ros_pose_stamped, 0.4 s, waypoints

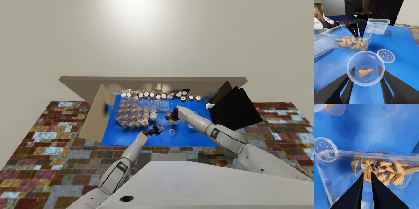R 515 -129 44, -7 7 -99, 97 25 -5, 19. L 420 -5 43, 40 -85 -34, -90 -43 0, 56. Base. Camera 160 58 1001, 50 0 -86, 0 -100 0
right_pose: {position: {x: 0.5154, y: -0.1288, z: 0.0436}, orientation: {x: -0.611, y: -0.790, z: -0.008, w: 0.050}}
right_gripper: {position: 0.0187}
left_pose: {position: {x: 0.4202, y: -0.0048, z: 0.0426}, orientation: {x: 0.692, y: -0.439, z: 0.484, w: 0.307}}
left_gripper: {position: 0.0557}
base: {forward: 0.0000, left: 0.0000, turn_left: 0.000}

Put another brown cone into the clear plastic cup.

right_pose: {position: {x: 0.5156, y: -0.1282, z: 0.0397}, orientation: {x: -0.611, y: -0.790, z: -0.008, w: 0.050}}
right_gripper: {position: 0.0195}
left_pose: {position: {x: 0.4200, y: -0.0048, z: 0.0426}, orientation: {x: 0.692, y: -0.439, z: 0.484, w: 0.307}}
left_gripper: {position: 0.0534}
